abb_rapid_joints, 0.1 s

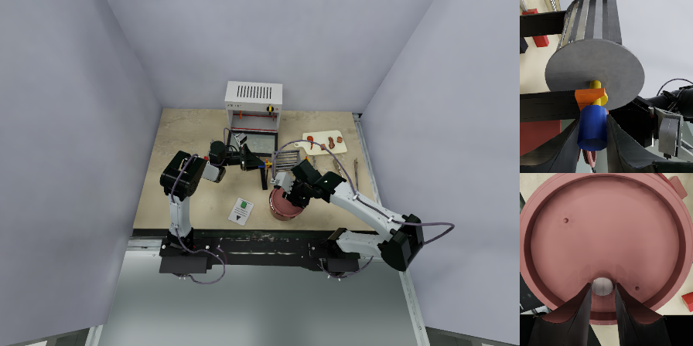R joints 43 68 52 -51 -11 -26, 165 -132 133, 15 41 -90, 94 -34 0, 19. L joints -21 117 49 69 62 -82, 322 1 158, 11 -99 0, -14 -1 99, 23. Camera -156 20 979, 47 -1 -88, 1 -100 2
T_ROB_R: MoveAbsJ [43.1,67.6,51.6,-51.0,-10.7,-25.7], vmax, fine, tool0;
T_ROB_R: g_MoveTo 19.2;
T_ROB_L: MoveAbsJ [-21.2,117.4,49.1,69.0,62.4,-82.4], vmax, fine, tool0;
T_ROB_L: g_MoveTo 22.9;

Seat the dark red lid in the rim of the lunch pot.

T_ROB_R: MoveAbsJ [44.0,68.0,51.3,-47.5,-8.9,-24.4], vmax, fine, tool0;
T_ROB_R: g_MoveTo 0.0;
T_ROB_L: g_MoveTo 0.0;
